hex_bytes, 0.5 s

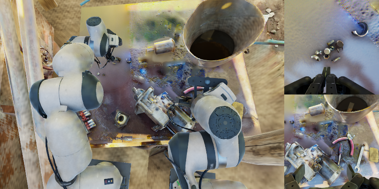R 180 750 231, 4 90 44, 100 0 -9, 89. L -238 1092 597, 1 100 -2, 72 -2 -69, 5. Camera 1139, -3 95 32, 100 3 0

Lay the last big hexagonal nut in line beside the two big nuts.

8008008008008008000187F08138DF7FB8047EBD07
